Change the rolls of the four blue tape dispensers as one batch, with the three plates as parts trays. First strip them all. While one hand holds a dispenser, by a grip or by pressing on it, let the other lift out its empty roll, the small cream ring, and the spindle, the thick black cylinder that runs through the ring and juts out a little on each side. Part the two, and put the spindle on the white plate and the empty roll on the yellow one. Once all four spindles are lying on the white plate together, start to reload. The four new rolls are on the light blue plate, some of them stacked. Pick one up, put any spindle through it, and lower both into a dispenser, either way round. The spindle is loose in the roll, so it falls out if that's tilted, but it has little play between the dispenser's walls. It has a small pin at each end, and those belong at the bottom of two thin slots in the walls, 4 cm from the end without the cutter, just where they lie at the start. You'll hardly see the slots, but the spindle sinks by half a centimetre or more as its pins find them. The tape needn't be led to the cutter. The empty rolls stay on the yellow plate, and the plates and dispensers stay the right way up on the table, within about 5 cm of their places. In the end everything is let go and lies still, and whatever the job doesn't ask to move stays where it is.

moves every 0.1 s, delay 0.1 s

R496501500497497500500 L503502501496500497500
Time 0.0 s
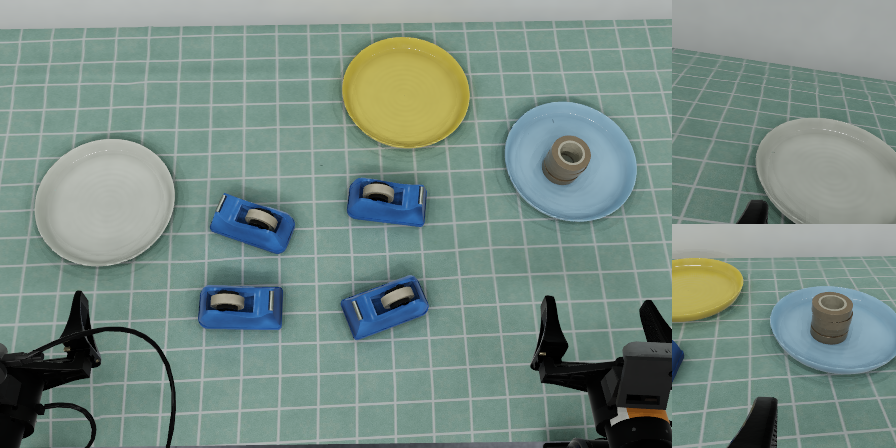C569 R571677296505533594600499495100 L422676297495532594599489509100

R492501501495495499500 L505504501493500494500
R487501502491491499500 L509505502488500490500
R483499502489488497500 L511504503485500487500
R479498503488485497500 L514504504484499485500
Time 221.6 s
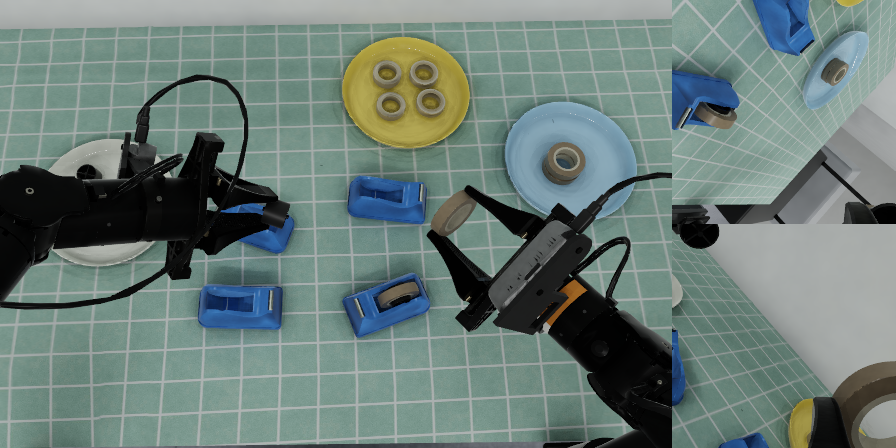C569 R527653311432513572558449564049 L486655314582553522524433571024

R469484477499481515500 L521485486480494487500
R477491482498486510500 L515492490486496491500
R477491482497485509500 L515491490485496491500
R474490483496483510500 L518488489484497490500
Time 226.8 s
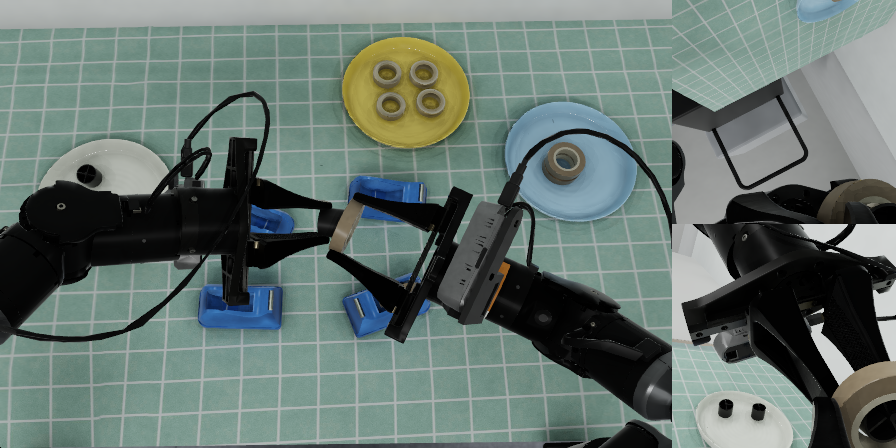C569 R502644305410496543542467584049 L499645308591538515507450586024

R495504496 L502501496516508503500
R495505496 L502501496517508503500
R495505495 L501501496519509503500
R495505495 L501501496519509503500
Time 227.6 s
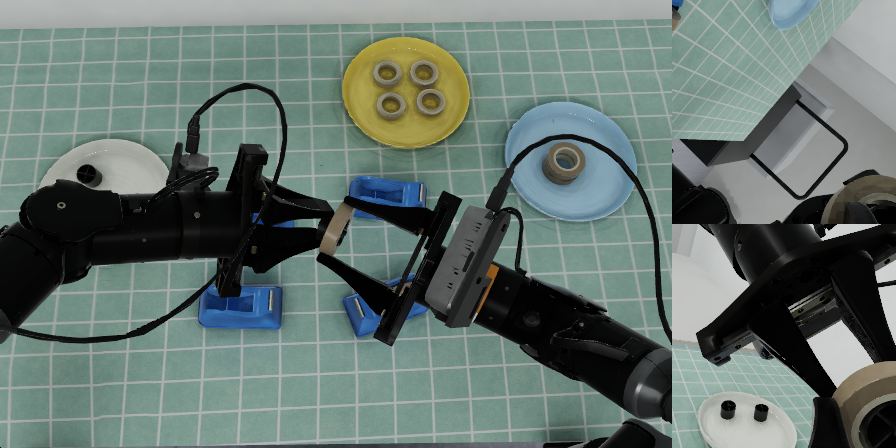C569 R500645305410496544542467584049 L499645307591539516522423559024

R497504495 L501501497512506502500
R498504496 L501501497506504501500
R498503496 L501501497
R499503496 L501500497
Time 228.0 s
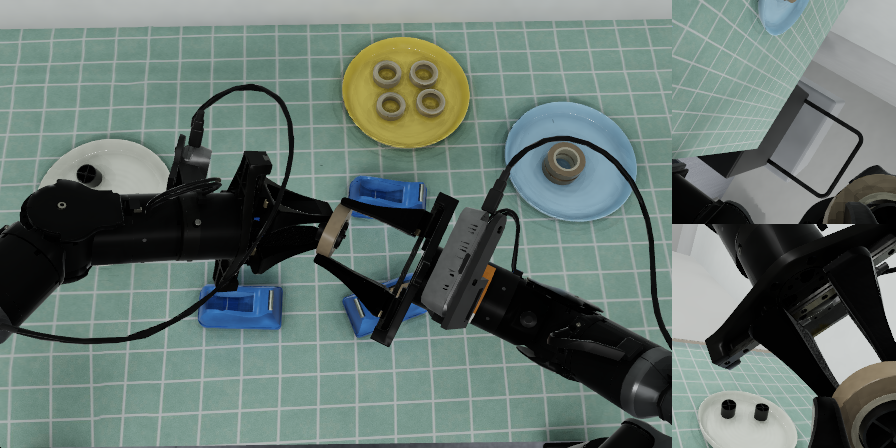C569 R499645304410497544542467584049 L499646307591539516526418551024

R499503496 L501500497
R499502496 L501500497
R499502496 L501500498
R499502497
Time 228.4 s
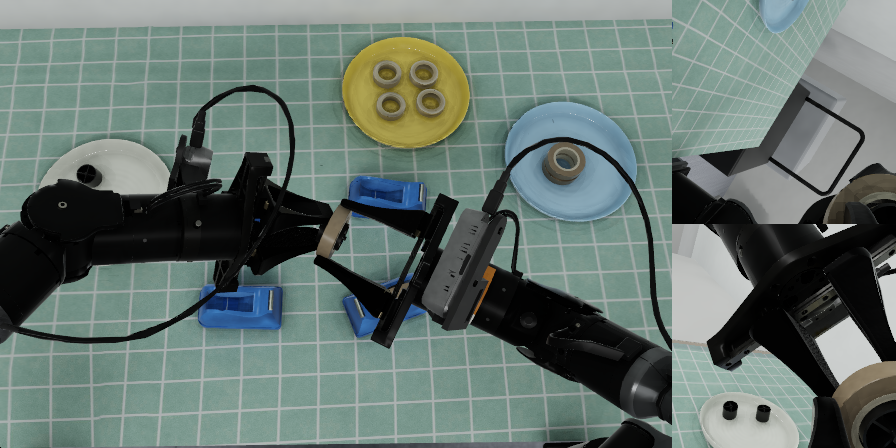C569 R499645304410496543542467585050 L499646306591539515527418550024

R499502498
R499502498
R499501499
hold
hold
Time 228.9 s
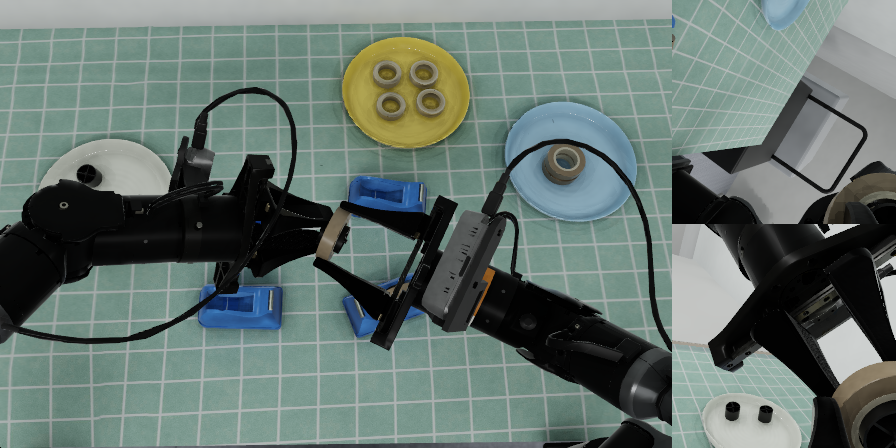C569 R499646304410496543542467585050 L499646306591539515527418550024

L500499501500499500524
L500499501500499500524
L498500503500498500522
R499501498 L496499506500497500510
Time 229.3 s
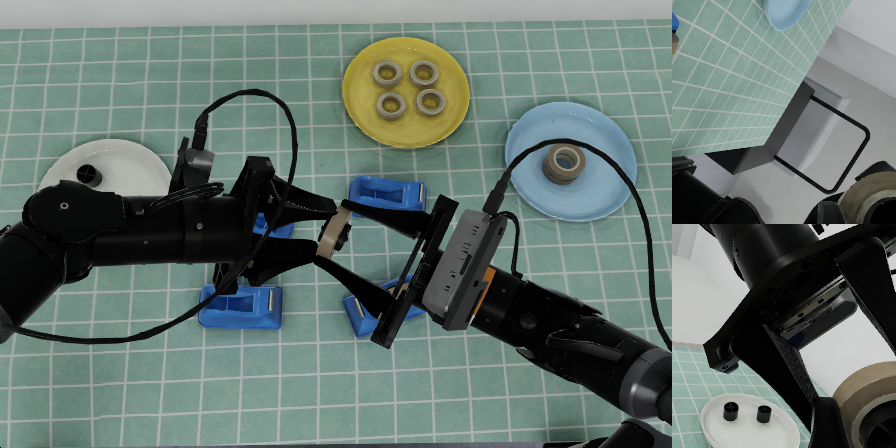C569 R499646304410496544543468585050 L499646306591540515528418550051

R499501498 L494499509501496500500
L492500512501495501500
L492500512501495501500
L492500513501495501500
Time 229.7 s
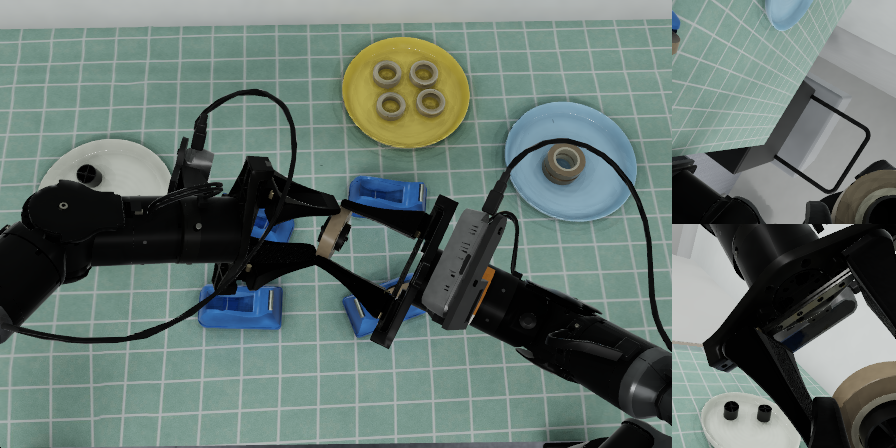C569 R499646304410496544543468585050 L498647306590540515528418550055

L491500514501494501500
L490500515501494501500
L490500515501494501500
L491500513501495501500
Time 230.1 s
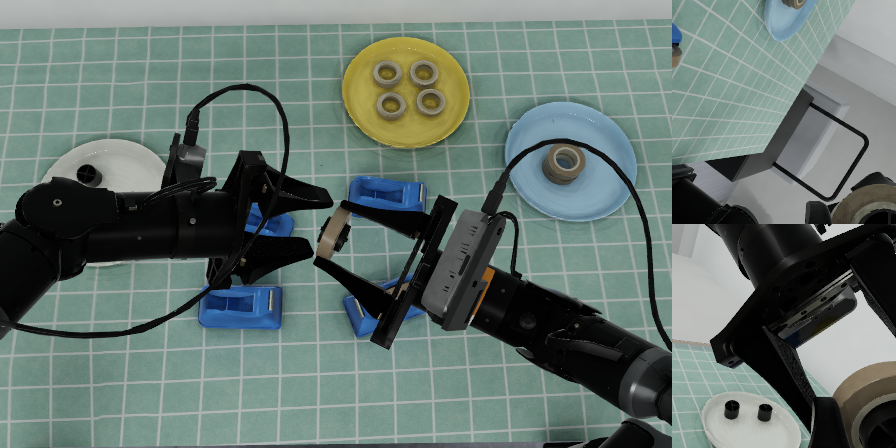C569 R499646304410496543542468585050 L496647308590541517527418550055

L494500511501495501500
L495499509501496501500
L496499509501496500500
L496499509501496500500
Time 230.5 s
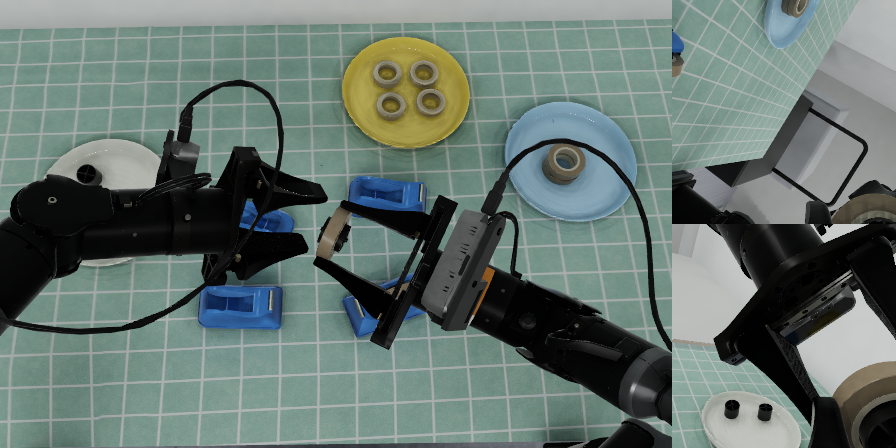C569 R499646304410496543542468585050 L496647309589541518527418550055

L496499509501496500500
L496499508501496500500
L497499507501497500500
L498498504
L499498502
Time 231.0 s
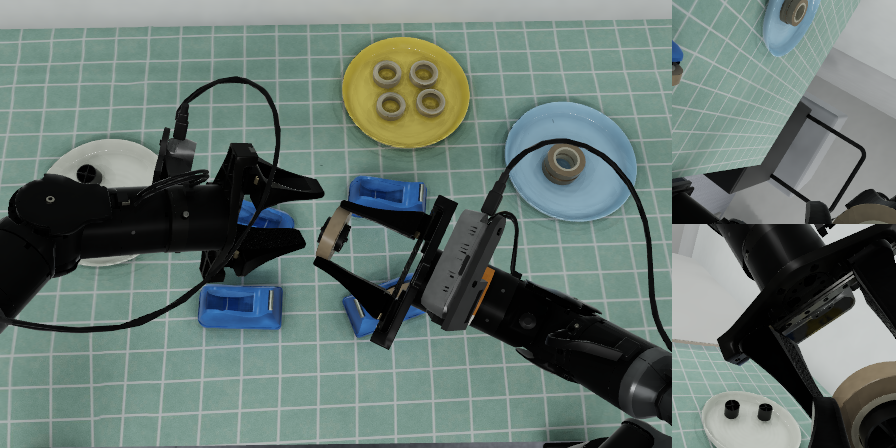C569 R499646304410496543542468585050 L495647311589541520527418551055

L500498501
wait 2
L498498500504502502500
L496497500507504504500
L493496501513506508500
L492496500516508512500
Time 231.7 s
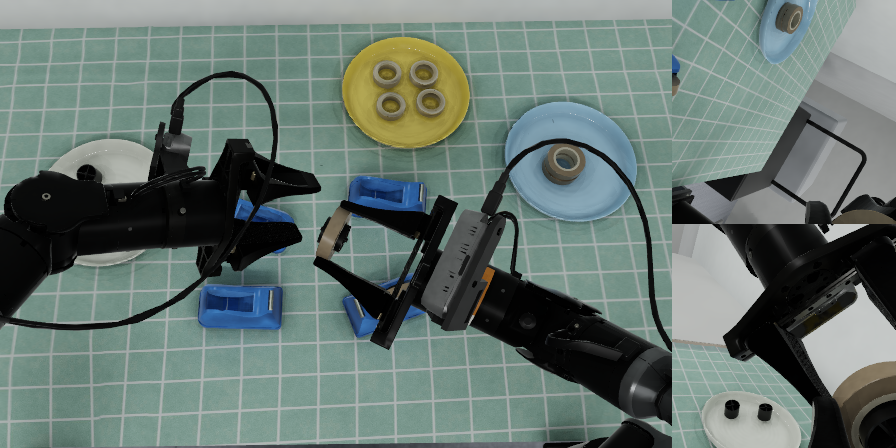C569 R499646304410496543542468585050 L494647312588543522530416545055

R497503502 L490497500518509514500
R494507504499501500500 L489498500518510514500
R490511508499502501500 L489499500518510515500
R487512511499503501500 L488500500518510515500
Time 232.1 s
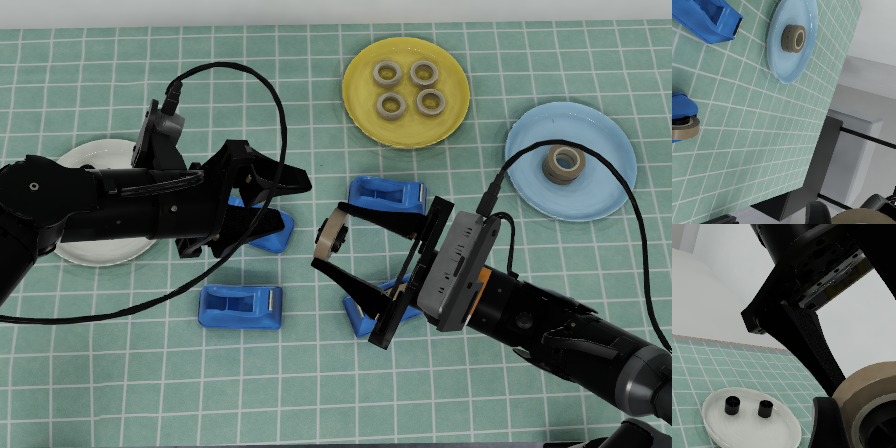C569 R498649305410498544542467584050 L490645313582552524548415522055

R486511513499504502500 L488500500517510516500
R485509515500504502500 L487500500517510516500
R484506516500504502500 L487500500516511516500
R483504517500504503500 L488500500516511516500
